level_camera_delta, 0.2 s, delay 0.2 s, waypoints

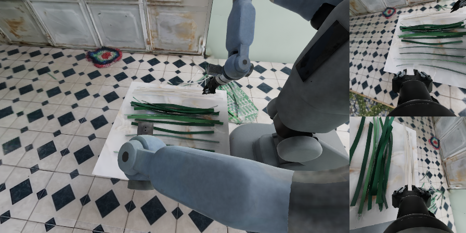R 161 673 670, -29 88 38, 14 -36 92, 17. L -121 593 237, -20 92 34, 98 21 3, 31. Camera 722, 0 80 60, 100 0 0

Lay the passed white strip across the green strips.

R500497502500501500483 L499502497499504501501
